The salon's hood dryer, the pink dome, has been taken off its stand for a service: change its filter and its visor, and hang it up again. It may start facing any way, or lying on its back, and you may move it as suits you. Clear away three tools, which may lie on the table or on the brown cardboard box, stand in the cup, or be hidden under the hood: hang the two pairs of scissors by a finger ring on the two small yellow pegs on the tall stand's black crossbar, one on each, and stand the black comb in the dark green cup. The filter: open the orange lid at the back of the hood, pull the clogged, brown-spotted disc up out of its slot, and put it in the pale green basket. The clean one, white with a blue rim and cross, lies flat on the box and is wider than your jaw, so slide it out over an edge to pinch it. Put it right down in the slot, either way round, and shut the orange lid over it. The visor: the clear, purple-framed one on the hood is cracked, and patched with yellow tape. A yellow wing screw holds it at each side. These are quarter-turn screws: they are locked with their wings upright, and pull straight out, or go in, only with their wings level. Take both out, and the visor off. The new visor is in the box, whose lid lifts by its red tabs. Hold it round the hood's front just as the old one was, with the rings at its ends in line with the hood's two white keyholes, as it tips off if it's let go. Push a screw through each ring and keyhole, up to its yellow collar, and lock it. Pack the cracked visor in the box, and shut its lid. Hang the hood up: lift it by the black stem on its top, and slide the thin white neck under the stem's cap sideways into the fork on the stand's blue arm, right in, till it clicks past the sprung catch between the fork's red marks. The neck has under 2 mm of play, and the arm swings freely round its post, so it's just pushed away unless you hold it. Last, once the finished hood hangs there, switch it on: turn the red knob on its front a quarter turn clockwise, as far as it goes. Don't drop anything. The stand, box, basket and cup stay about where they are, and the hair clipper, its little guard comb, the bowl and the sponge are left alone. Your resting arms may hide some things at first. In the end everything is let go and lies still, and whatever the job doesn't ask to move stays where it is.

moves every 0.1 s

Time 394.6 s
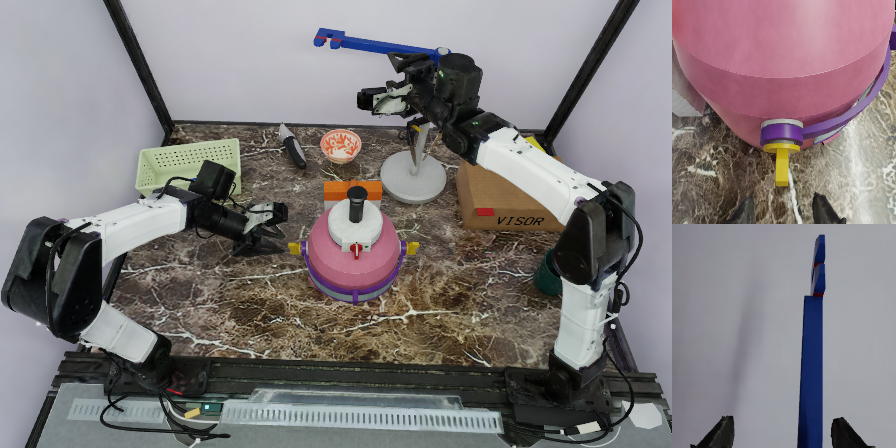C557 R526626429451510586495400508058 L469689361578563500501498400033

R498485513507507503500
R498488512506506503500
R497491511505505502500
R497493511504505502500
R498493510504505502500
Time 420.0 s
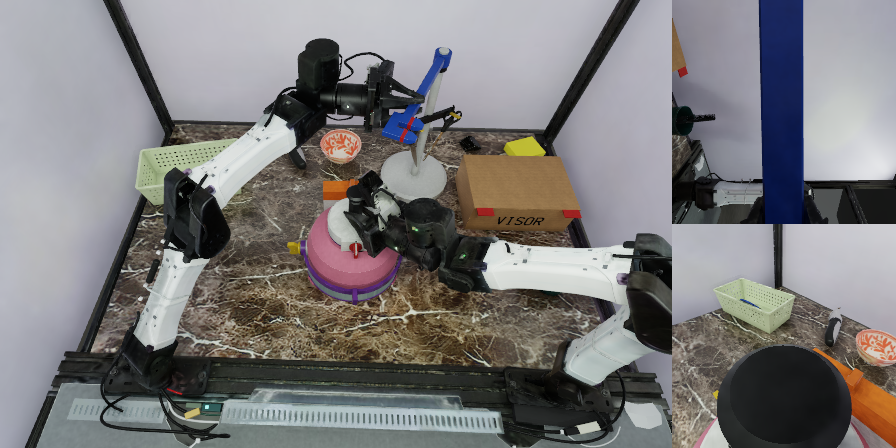C557 R506660364430525567569500572026 L537622394600499490499400502018

L503500498500495501490
L501500498500496501490
L501500498500497501490
L501500499500497501490
hold
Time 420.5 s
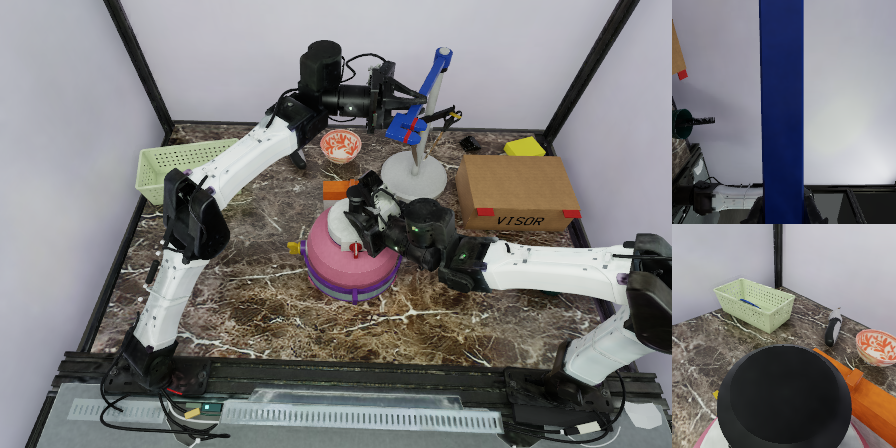C557 R506660364430525567569500572026 L538622394600499492499400502018

hold
hold
L498500500
L498500500
L498500500
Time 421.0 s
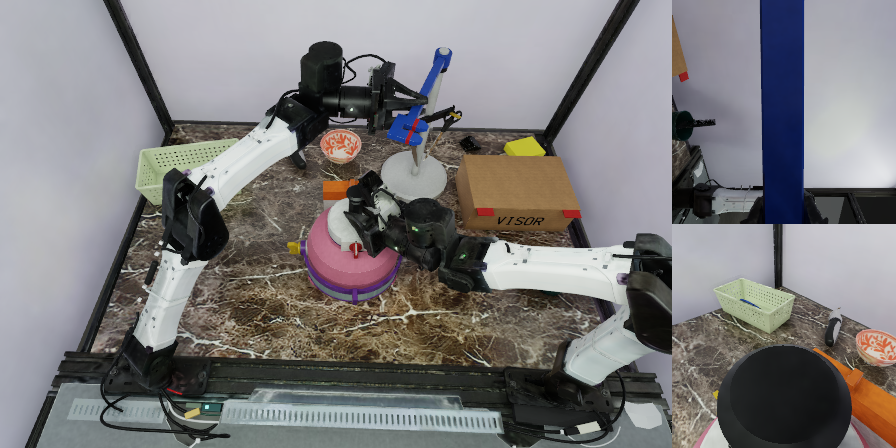C557 R506660364430525567569500572026 L538623394600500494500400502018

L498499500
hold
R500490500 L497500500
R500481500 L497501499
R500472500 L497501498
R500464500 L498501497
R504458499502499502490 L497501498
R507452498504498503490 L497501498
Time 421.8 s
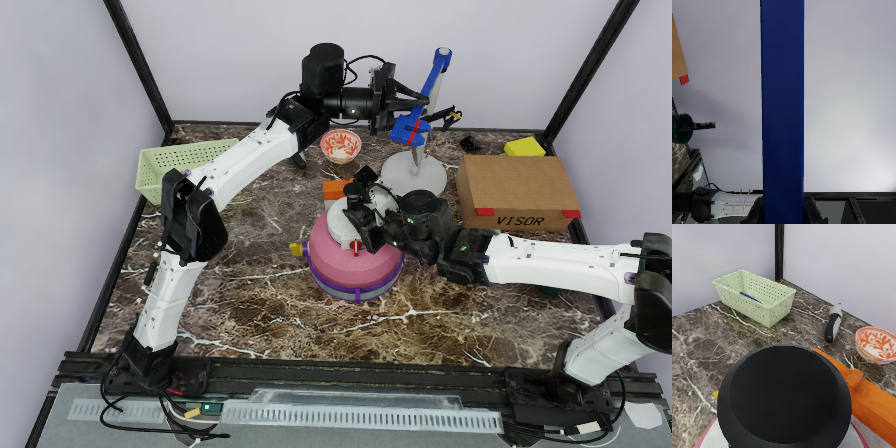C557 R505658364431531566568497573026 L539623394600500496500400502018

R519447496508495502490 L497501498
R530445495512492500490 L497502498
R540448494513492499490 L497501498
R545454493514492498490 L497502498
R533470492511493498490 L497501498
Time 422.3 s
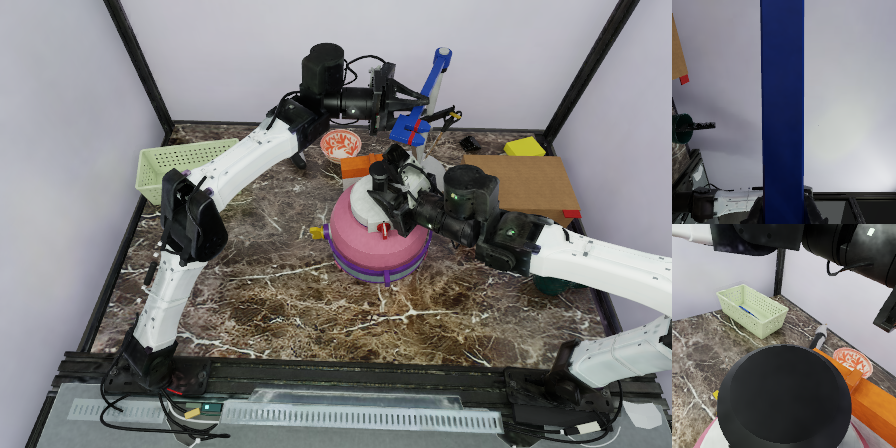C557 R518641364428525565564488576026 L539623394600500496500400502018

R532485491508494496490 L497501498
R531497491506494494490 L497501498
R524505492503494494490 L497501498
R530500495502497495490 L497501498
R534492499503499498490 L497501498
